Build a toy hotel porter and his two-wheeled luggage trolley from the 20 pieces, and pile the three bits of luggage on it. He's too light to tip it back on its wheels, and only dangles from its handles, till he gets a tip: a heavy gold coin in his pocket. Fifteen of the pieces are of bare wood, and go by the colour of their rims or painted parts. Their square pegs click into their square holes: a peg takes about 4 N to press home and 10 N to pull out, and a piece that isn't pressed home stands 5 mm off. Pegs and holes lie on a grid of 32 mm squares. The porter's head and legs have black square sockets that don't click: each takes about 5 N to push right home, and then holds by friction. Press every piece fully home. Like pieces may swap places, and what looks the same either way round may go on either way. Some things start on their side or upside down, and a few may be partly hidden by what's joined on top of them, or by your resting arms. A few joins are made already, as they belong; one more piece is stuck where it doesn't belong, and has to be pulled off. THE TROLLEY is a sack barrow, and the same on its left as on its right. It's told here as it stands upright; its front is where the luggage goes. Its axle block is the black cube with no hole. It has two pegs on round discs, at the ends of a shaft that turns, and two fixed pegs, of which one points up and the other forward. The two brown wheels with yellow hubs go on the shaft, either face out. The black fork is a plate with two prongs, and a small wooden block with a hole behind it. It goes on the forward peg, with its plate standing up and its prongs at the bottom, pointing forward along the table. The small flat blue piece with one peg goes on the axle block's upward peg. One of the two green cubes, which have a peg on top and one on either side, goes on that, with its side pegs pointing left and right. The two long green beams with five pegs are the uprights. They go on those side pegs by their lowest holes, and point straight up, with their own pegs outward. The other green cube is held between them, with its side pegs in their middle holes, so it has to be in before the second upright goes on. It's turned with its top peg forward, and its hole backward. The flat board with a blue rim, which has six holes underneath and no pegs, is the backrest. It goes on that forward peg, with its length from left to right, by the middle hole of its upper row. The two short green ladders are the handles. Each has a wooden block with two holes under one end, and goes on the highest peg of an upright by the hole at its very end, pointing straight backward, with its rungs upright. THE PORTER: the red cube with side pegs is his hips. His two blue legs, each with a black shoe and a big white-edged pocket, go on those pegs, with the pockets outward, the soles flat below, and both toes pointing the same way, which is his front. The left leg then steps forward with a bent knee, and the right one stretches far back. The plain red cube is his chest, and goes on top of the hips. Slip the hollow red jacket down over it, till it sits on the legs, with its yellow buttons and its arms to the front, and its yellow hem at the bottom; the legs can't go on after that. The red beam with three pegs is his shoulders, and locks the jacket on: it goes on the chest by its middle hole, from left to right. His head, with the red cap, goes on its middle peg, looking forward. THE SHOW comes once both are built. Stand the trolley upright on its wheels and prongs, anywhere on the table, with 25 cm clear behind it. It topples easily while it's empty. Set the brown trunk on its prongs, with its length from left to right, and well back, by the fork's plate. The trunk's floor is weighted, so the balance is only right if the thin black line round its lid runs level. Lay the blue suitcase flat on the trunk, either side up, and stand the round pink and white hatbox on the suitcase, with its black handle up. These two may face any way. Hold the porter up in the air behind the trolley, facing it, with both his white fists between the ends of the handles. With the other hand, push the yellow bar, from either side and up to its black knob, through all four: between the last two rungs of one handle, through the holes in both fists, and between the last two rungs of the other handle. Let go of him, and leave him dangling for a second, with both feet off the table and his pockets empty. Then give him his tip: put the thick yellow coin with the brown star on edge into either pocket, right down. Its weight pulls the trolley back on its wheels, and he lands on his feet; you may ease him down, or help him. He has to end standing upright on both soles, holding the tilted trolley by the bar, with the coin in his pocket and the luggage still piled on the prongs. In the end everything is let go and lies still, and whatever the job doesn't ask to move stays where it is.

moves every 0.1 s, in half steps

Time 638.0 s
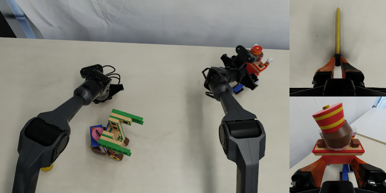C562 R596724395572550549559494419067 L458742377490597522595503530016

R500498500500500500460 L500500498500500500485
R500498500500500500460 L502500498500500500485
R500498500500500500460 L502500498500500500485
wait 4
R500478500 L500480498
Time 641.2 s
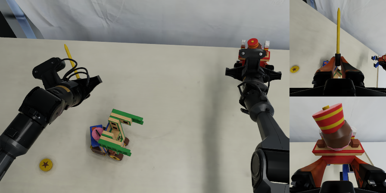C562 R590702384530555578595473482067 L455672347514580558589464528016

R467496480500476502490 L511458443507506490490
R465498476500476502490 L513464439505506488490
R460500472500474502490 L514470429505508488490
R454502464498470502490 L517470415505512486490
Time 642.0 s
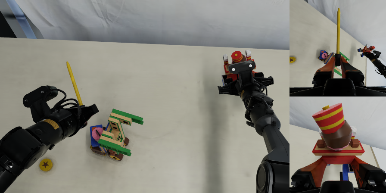C562 R579706375507559580595472513067 L460665325530574560586451517016

R462502468504480506490 L510486433503512490490
R458500466504480508490 L508492433501514490490
R452498463502476508490 L506498426499516490490
R444500455502470508490 L507500415499520488490
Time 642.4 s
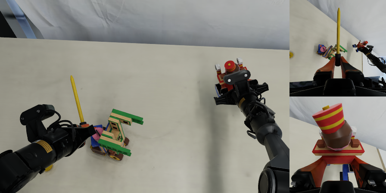C562 R573708369496560580593473525067 L461665313540571558584446509016

R452496465502476506490 L506498434499514490490
R450498461502474508490 L508506433495516490490
R448500455500472508490 L508514427494520492490
R439502445501468510490 L510520417494526492490
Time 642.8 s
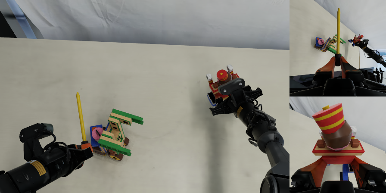C562 R567709362484561578589474538067 L463667302549570552581442501016

R450500457500476508490 L509514435496520494490
R447498453503474510490 L509518435494522496490
R443498447503472510490 L510524433492524498490
R434500435503468512490 L512530423490528501490
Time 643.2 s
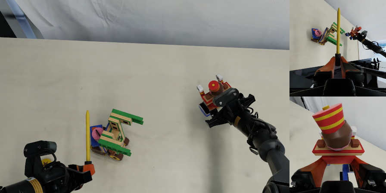C562 R559711354471561574583477551067 L465671291557571542580440493017

R447498453503476510490 L509520445492520500490
R447496451503476510490 L507522448492520502490
R445496445503474512490 L507526444492524504490
R434498431501468514490 L510536431490528507490
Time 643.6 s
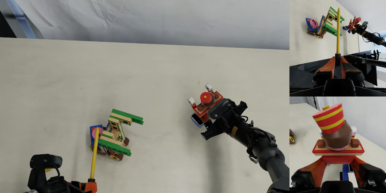C562 R552712346460560569576479562067 L467676281561573531579441485017

R449496449501476512490 L507524450492520504490
R449494447503476514490 L505524452492520506490
R445492441503476516490 L505524448494522508490
R436492427503470518490 L507532436493526510490
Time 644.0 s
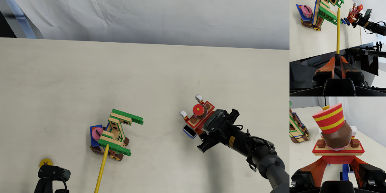C562 R545713337448558563567483572067 L468681272561577519579443477017

R447492443501476516490 L503524452494520508490
R449490441503476516490 L505530476496514508490
R446488435503476518490 L507538490499514510490
R440486423501472520490 L513544489499518510490
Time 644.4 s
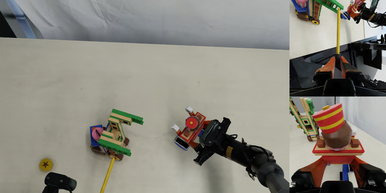C562 R537713328437555555558486580067 L468687268558580512580447472017

R451486441501478516490 L516530491498514506490
R451484439501478518490 L516522503500510502490
R446484431501476520490 L517516515
R440482419501470524490 L517518521
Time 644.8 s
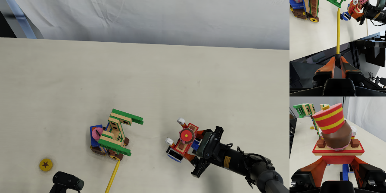C562 R531713319428551547549489587067 L470692269557582509580448469017

R450482433501476520490 L515512515
R441478441501476522490 L512504507
R429474446501474524490 L510498503
R425474448501476524490 L508496502
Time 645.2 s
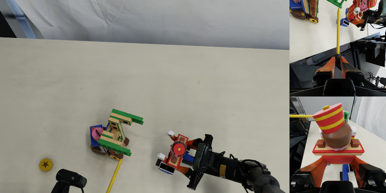C562 R523711310418545536536490593067 L470694270557582509579448468017

R431478480499484520490 L508496502
R440484507497494516490 L508496502
R449486523497500514490 L506496502
R460486530499504510490 L506494500
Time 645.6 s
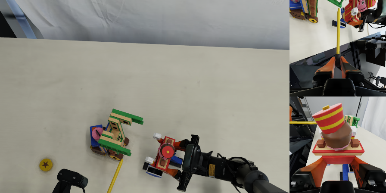C562 R514710309414541531530493595067 L471694270557582509579448468017

R469490528500504508490 L504494500
R473492523500504506490 L504494502
R477494517498504506490 L502494502
R477494513498504506490
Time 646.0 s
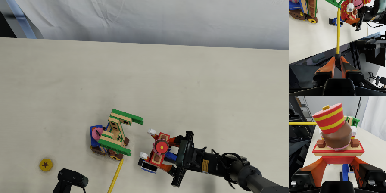C562 R510711312414541531531492595067 L471693270557582509579448468017

R479494513498502508490
R479492513498502508490
R479492513500502508490
R482490509500502506490
